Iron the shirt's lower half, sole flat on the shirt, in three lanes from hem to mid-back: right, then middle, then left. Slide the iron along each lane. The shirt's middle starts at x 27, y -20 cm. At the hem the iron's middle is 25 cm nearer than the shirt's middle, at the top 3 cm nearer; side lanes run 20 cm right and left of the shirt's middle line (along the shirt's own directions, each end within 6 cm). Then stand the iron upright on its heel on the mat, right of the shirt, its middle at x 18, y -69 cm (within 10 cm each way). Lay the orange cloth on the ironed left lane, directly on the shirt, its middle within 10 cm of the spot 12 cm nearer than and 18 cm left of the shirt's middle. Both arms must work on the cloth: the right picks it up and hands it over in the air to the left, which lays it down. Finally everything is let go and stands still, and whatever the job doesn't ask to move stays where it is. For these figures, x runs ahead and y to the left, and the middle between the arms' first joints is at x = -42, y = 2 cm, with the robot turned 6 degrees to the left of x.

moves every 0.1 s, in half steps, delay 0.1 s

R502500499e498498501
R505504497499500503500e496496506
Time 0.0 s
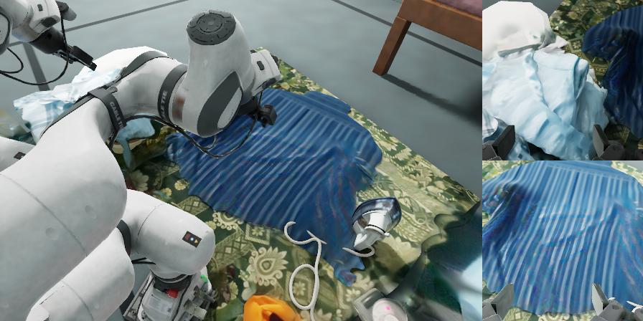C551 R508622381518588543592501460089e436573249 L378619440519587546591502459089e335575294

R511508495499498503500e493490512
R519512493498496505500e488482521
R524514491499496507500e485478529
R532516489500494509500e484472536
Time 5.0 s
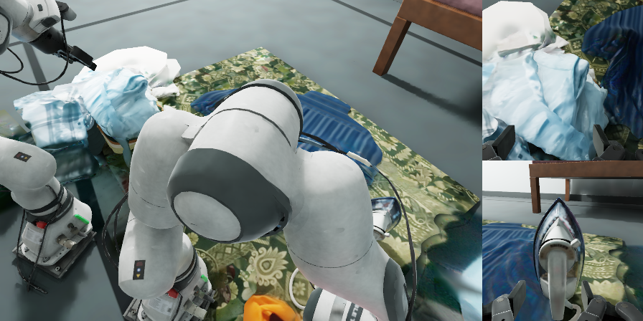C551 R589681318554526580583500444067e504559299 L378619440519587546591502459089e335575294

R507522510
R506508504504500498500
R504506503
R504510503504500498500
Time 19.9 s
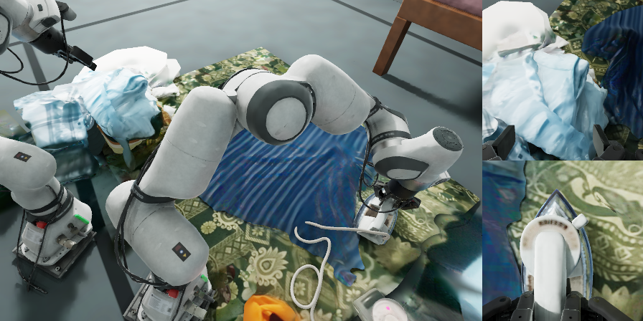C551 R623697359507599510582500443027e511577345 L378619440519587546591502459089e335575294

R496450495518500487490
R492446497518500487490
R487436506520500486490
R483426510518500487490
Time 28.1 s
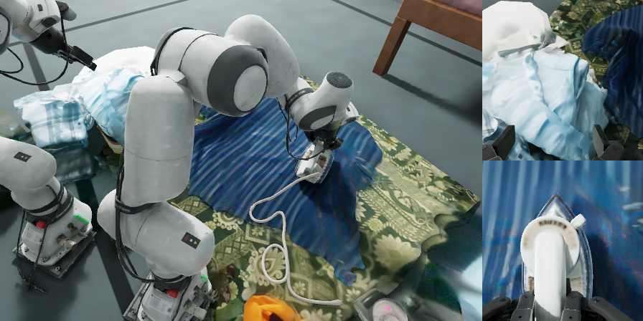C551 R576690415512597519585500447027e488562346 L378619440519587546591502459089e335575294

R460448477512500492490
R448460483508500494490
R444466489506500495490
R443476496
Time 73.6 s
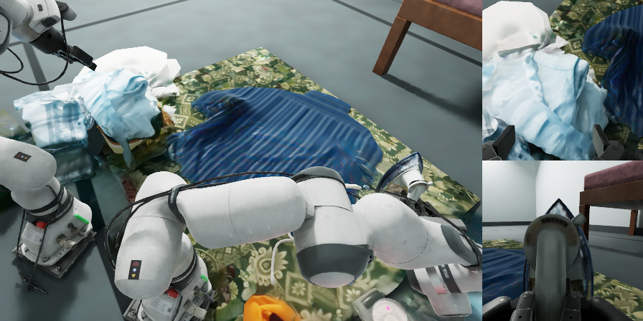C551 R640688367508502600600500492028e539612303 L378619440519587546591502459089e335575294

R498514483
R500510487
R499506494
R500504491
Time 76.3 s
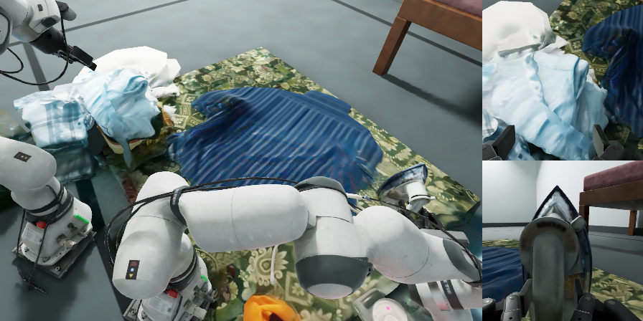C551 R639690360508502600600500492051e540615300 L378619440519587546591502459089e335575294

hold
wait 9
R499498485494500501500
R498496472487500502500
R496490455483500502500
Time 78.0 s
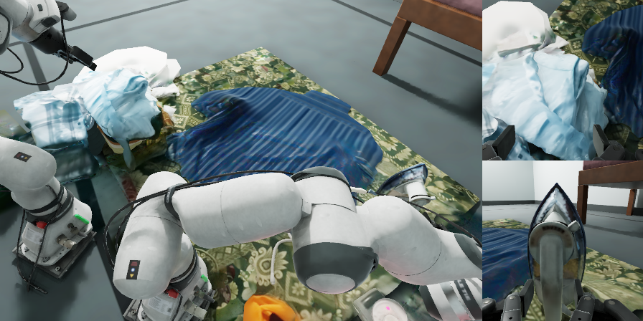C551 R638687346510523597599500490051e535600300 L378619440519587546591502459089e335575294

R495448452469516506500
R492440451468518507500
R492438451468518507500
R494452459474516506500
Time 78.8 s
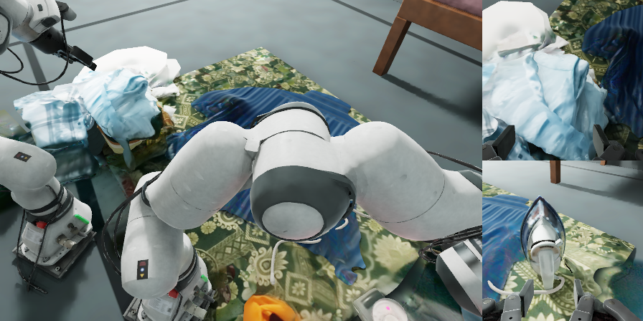C551 R637669330524553581596499471051e521573306 L378619440519587546591502459089e335575294

R503504501
R503498501
hold
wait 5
R497502499499500503500e498498501
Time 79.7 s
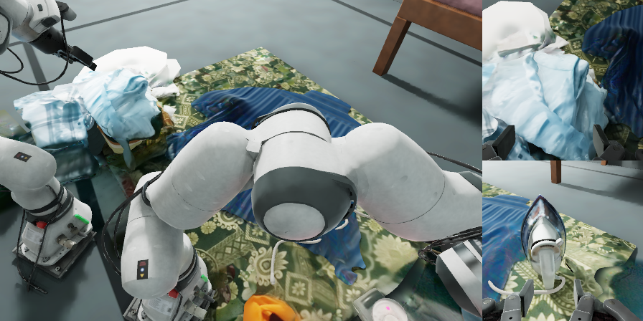C551 R637669330524553581596500472051e521573306 L378619440519587546591502459089e335575294

R486506498497500508500e496494500
R468512493494500514500e487486502
R448514489490500520500e479476501
R433516485487502524500e471468500
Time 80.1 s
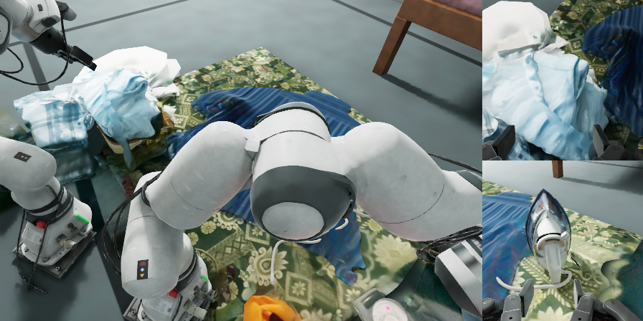C551 R633671329520557580596507471051e520572306 L378619440519587546591502459089e335575294

R422518480483504530500e465464501
R406522476481504534500e460462499
R396522472477504535500e455460499
R387522468473504537500e450458497
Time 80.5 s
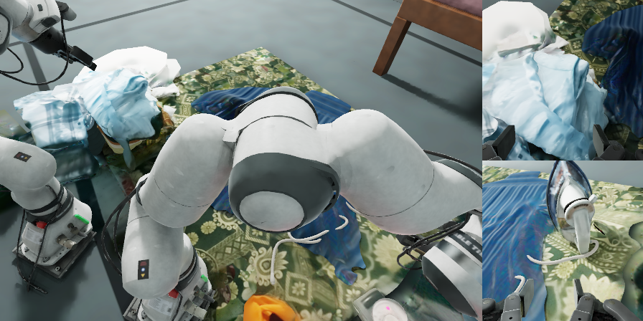C551 R613676324505571570590528466051e512564306 L378619440519587546591502459089e335575294

R378524463472504538500e445458497
R374522459469506537500e443460496
R368520452464508535500e436458495
R368516450460506532500e431460495
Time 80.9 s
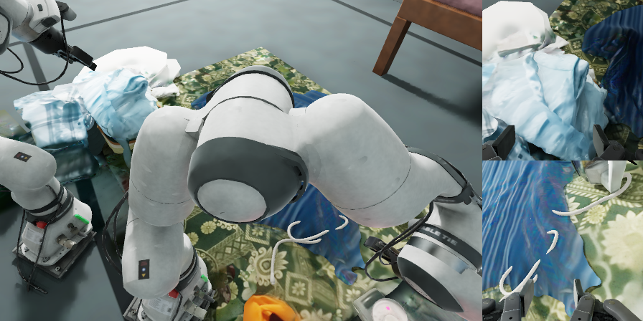C551 R586682314485584553577543453051e501557305 L378619440519587546591502459089e335575294

R369512450461506530500e429464494
R372512446459506526500e430468493
R377510443457504521500e428470493
R385508446457504516500e425474492
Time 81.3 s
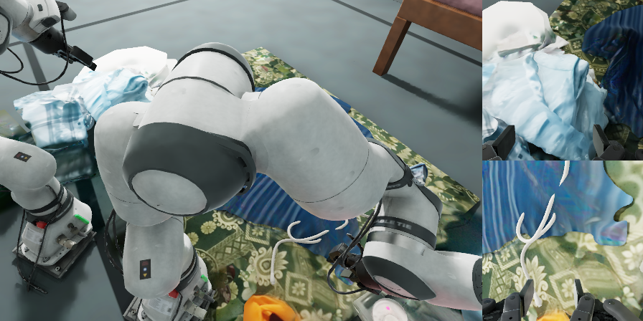C551 R563684304470590531567543439051e489550304 L378619440519587546591502459089e335575294

R395508448459504511500e429478490
R407508449461502507500e431484491
R418506453461500503500e433486490
R427506459464498499500e436490491
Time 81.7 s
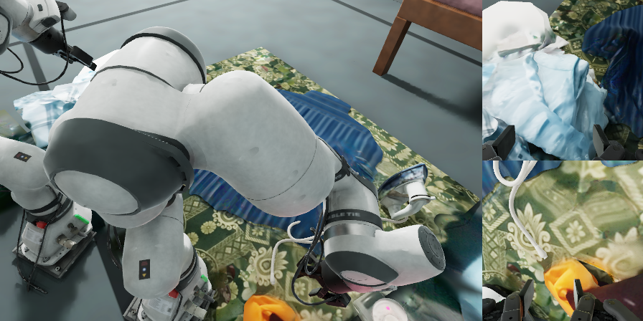C551 R539685292461592501561526425051e473546302 L378619440519587546591502459089e335575294

R436508464468498498500e439492489
R445508469473498495500e446496490
R458506473477498493500e452498492
R466504481480498492500e456498492
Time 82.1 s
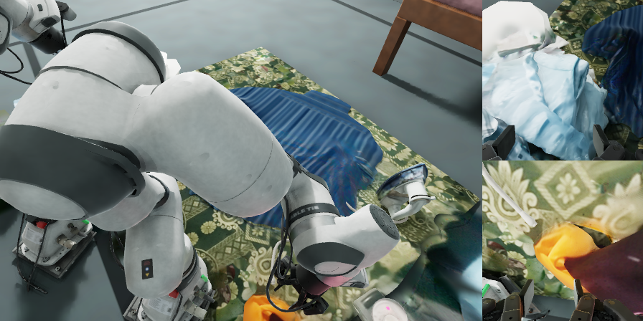C551 R528687286463591484562511422051e464545300 L378619440519587546591502459089e335575294

R474504483483496493500e464500495
R482504491488496494500e476500496
R491504495494498496500e486500498
Re493500499
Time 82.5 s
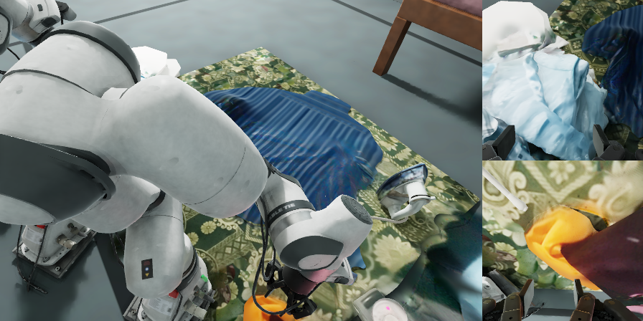C551 R523687283466590473563500422051e458545299 L378619440519587546591502459089e335575294

hold
hold
hold
hold
hold
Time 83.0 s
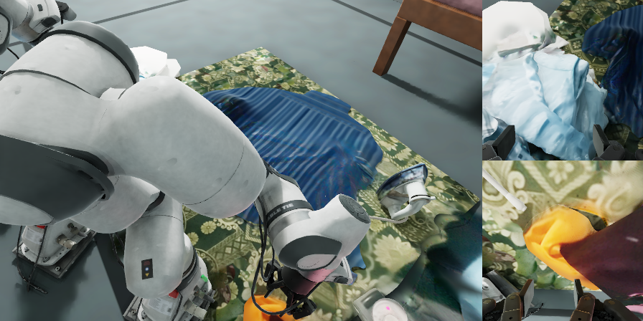C551 R523688283467590473563500422051e458545299 L378619440519587546591502459089e335575294

hold
hold
R496514495
R490530489
R483552479
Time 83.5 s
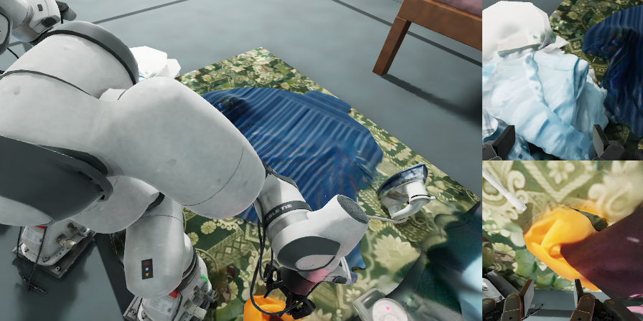C551 R522690282467591473563500422051e460545299 L378619440519587546591502459089e335575294

R483560475500502500500
R492538484
R494530487
R492530488
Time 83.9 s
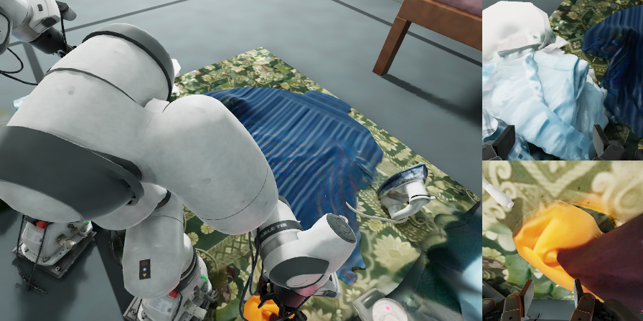C551 R520699278467591474563500422051e468545300 L378619440519587546591502459089e335575294

R489534487
R495526489
R496518491
R494520492
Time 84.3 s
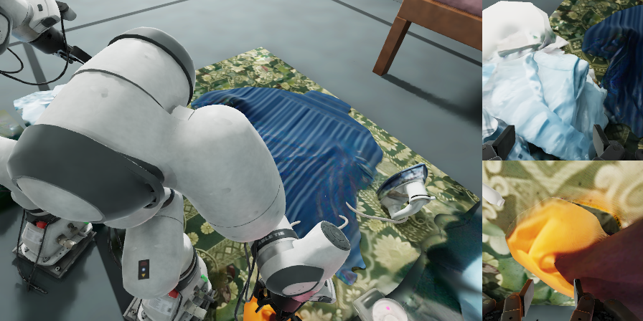C551 R518704276467591473562500422051e473546300 L378619440519587546591502459089e335575294

R495522494
R498512496
R497510495
R497510495
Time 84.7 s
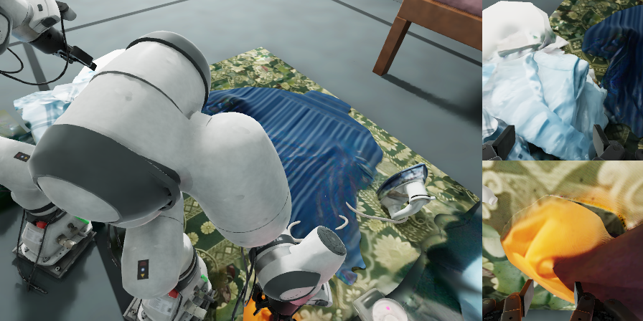C551 R517707276467591474563500422051e476547300 L378619440519587546591502459089e335575294

R495512494
R496512495
R496512495
R496512495
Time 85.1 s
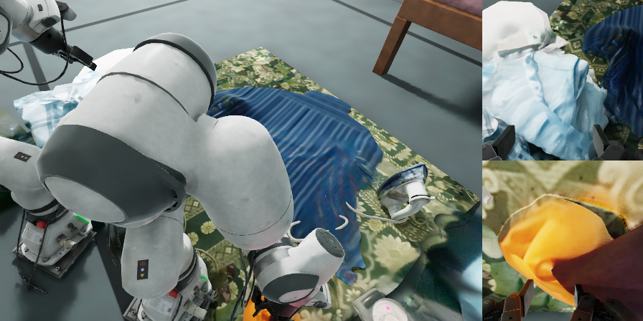C551 R516709275467591473563499422051e478547300 L378619440519587546591502459089e335575294

R496510497
R495508498501502502460
R495508498501502502460
R493508499501502502460
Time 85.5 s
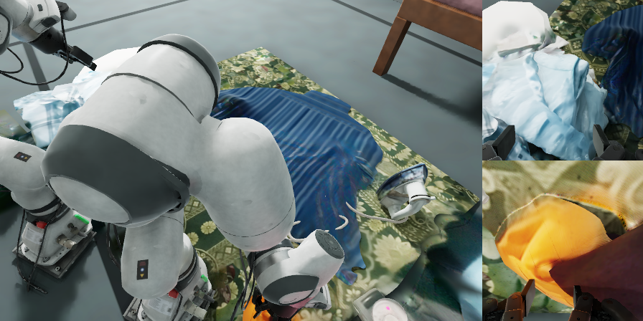C551 R517709274468591473562499422042e479547300 L378619440519587546591502459089e335575294

R490510503501500502463
R493508503501500502473
R491510504501500502483
R492510506503500501489
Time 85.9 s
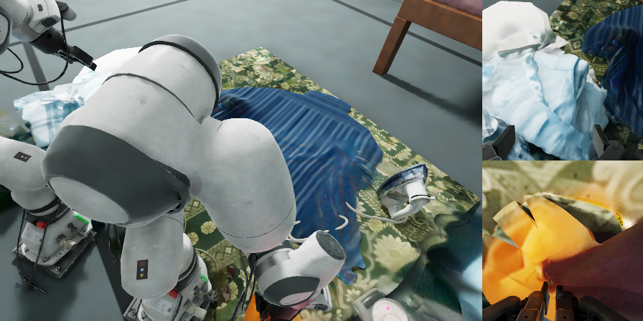C551 R517709274467591473562499422011e479547300 L378619440519587546591502459089e335575294

R492510506503502501489
R492510506503502501489
R494510505
R494510505
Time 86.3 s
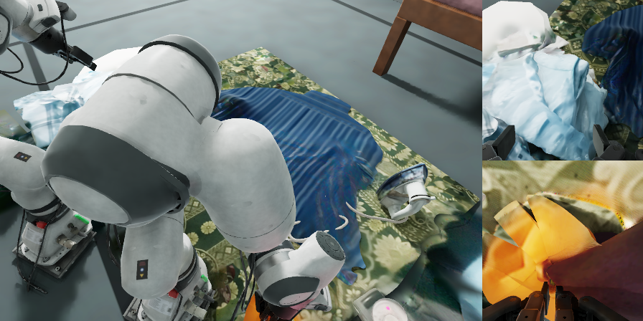C551 R517709274467591473562499422011e479547300 L378619440519587546591502459089e335575294

R494510505
R494510505
R494510505
R494510505
R494510505
R494510505
R494510505
R494510505
R492510506
R492510506
R492510506
R492510506
R495508513
R497504521
R500502538
R505502548
R510500557
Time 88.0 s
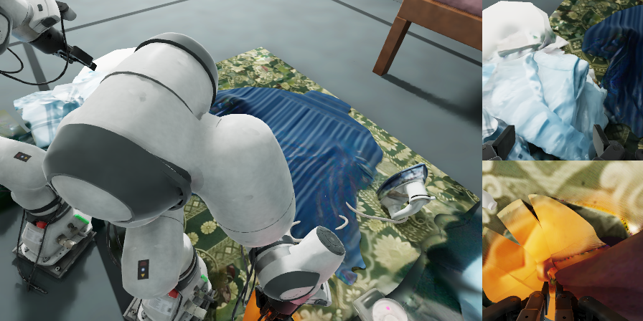C551 R517709279467591474562500422010e478547301 L378619440519587546591502459089e335575294

R512500563
R515498568 L502500499
R516494566499498503490 L504500500
R517486563499494503490 L516504501496502495500
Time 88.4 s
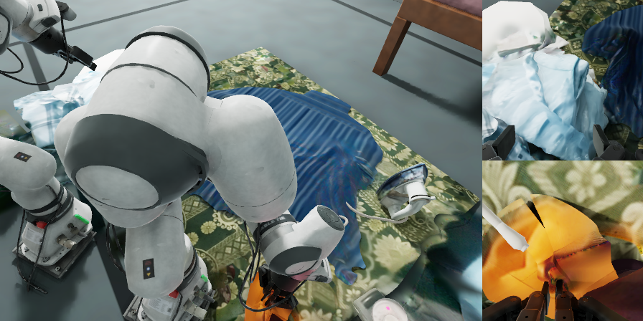C551 R520708291467591474562500422010e478547304 L378619440519587546591502459089e335574295

R518478565500492500490 L529506500491504491500
R515470564500492500490 L543508502488506488500
R512462558501490502490 L549506501487506486500
R509474538499492503490 L534506501490504489500
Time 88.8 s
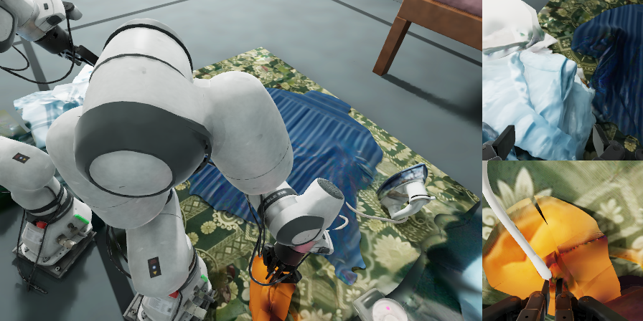C551 R524703304469591472568500426010e475546307 L385621440526588539590493457089e333571299

R510474540501490502490 L537506502490504489500
R510468548501488502490 L547508502488506484500
R508466549501490502490 L547508502489506485500
R505466547504488503490 L541506507489506487500
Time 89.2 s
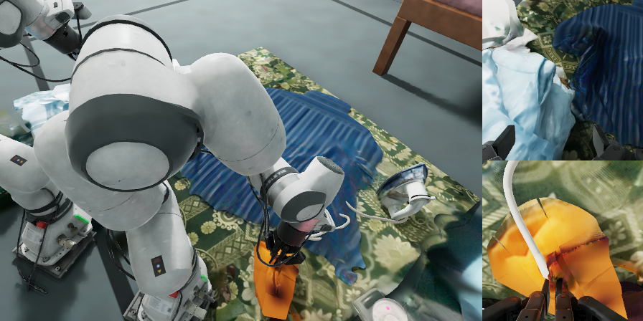C551 R526697313471591469574500432010e471546308 L394623440535588531587481455089e331566306

R505468548506486504490 L545506501489506485500
R504464554504488505490 L545508501487506486500
R500464555503486507490 L544508503488506488500
R502466555508484507490 L546504503489506487500
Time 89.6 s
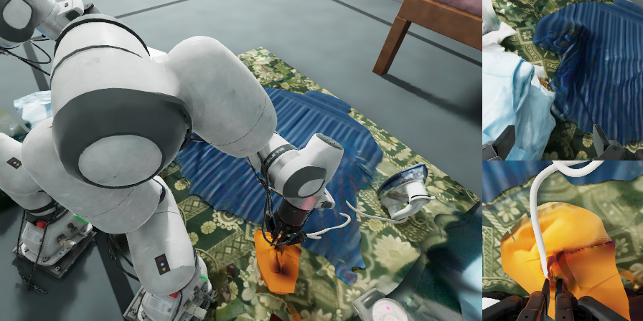C551 R527690325472591469581505442010e466545308 L403625440545587521583468454089e329561315

R501464557507486505490 L546508503489506485500
R500460555507486505490 L545508505489506485500
R499462558508484507490 L546508504489506485500
R499462558508484507490 L548506503489506487500
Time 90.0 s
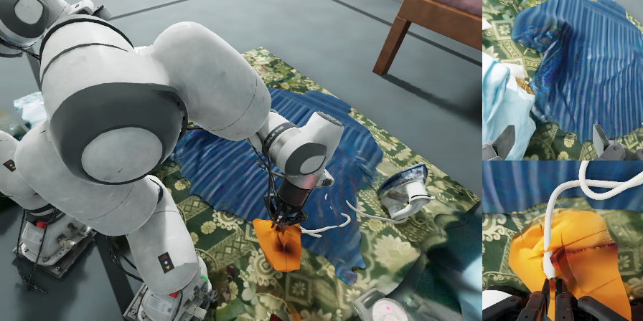C551 R527682337473592471587511452010e464545309 L413627441555583511577456454089e328557324

R499462558506484508490 L546508503489506485500
R499462558506484508490 L546506503487506486500
R501462557508486507490 L544506503489506485500
R501464557508486507490 L546506504489506485500
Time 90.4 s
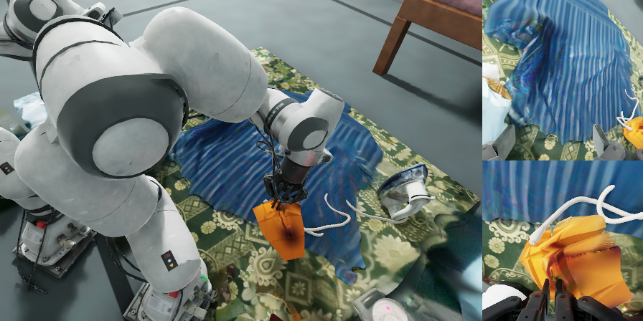C551 R527675347473592472591516462010e464545309 L421628441562579503571446455089e329554333

R500464560508484507491 L546508503489506485500
R500464560505484506491 L546508503488506488500
R500464560505484506490 L548506503487506486500
R500464560506484508490 L546504504488506484500
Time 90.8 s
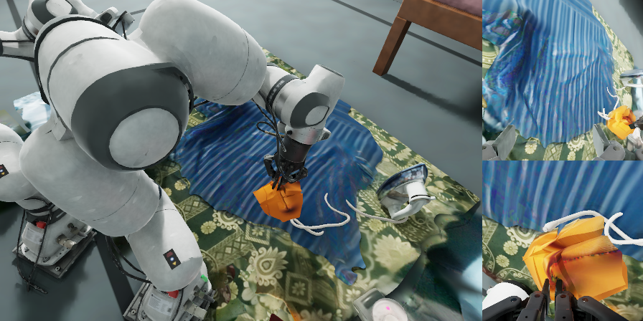C551 R528667359473593474594521475010e465545311 L431630441569572494564436458089e332551342

R501464557508484507490 L544508503489506485500
R501464557508484507491 L546506503489506485500
R499464558508484507491 L546506504489506485500
R500464560506484508491 L544508503489506485500
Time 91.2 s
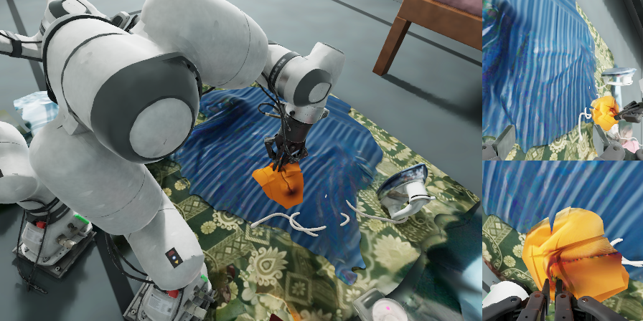C551 R528660371472593476596526488010e467545314 L441632441575564485555426462089e338549351

R500464560506484508491 L544506503487506486500
R500464560506484508491 L546504504487506486500
R499464558506484508491 L545506505489506487500
R499464558506484508491 L546508504489504485500
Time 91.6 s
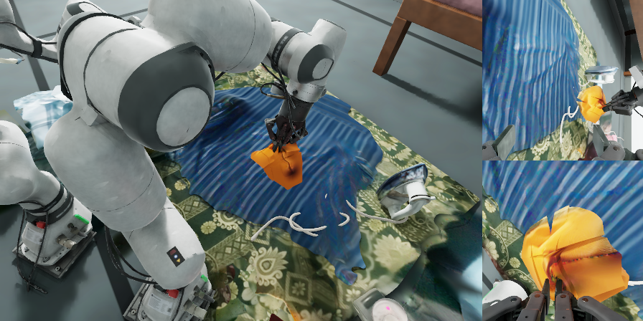C551 R528652383471593477595530501010e470546318 L450634441580555476546418467089e346548360

R502462559508484507491 L546506503488504484500
R501462557508484507491 L544506503489506485500
R499462558506484508491 L546506504489506487500
R500464560506484508491 L547506506489506485500
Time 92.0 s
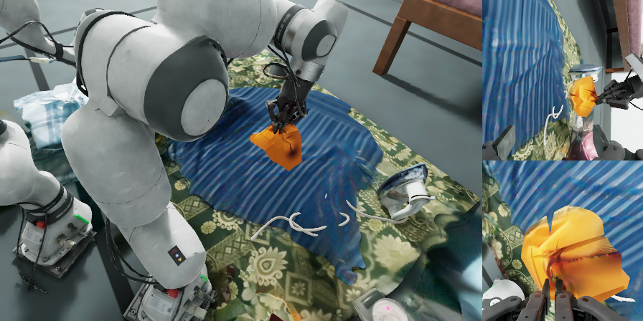C551 R528644397470593479593534516010e475548324 L460635441584543467535410474089e358550368

R500464560505484506491 L545508505489506485500
R499464558505484506491 L547510506488506484500
R500462560508484507491 L554506505486506485500
R500472547505488506491 L542506504489504487500
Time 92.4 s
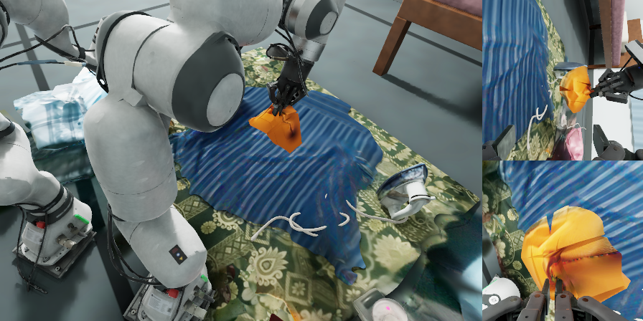C551 R529636409469593480589536529010e479551329 L471637441587530460524405482089e370553376

R500476538503490507491 L545506505489506485500
R499478536504488505491 L546502504487506482500
R499480531504492505491 L541510507489506487500
R497492512 L536508505491504491500
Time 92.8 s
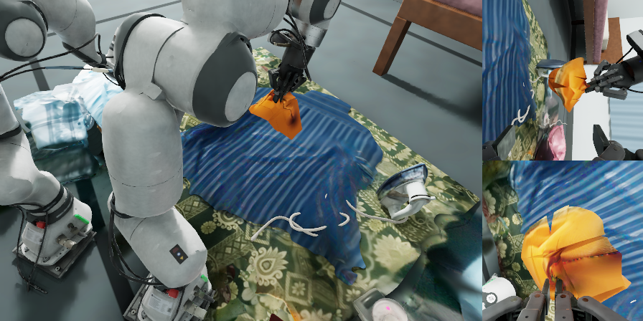C551 R529632416468593480586537536010e482553333 L480640442587518454514402489089e380558382

L528496502493502490500
L527502505493502490500
L524506504494504492500
L514500502496502495500
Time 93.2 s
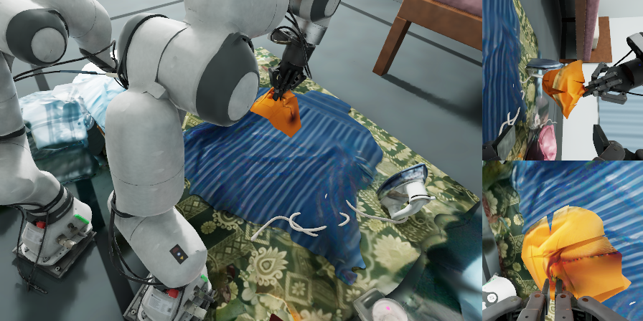C551 R529632416468592480585538536010e483553334 L486640442587510452508400494089e386562386

L509500505496500497500
L510498502496500497500
L516500501496502495500
L517502503497502495500
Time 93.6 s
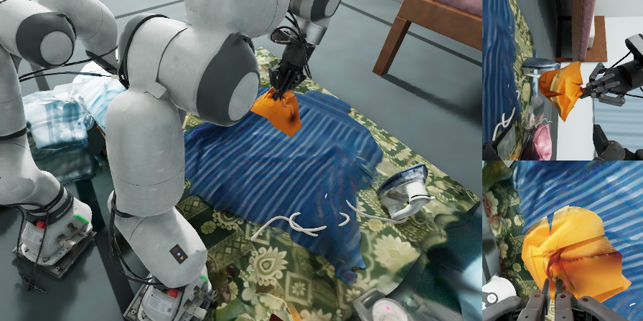C551 R529632416467592480585538536010e483554334 L488640442587507451506400497089e388564388

L515502504497502495500
L508500503
hold
hold
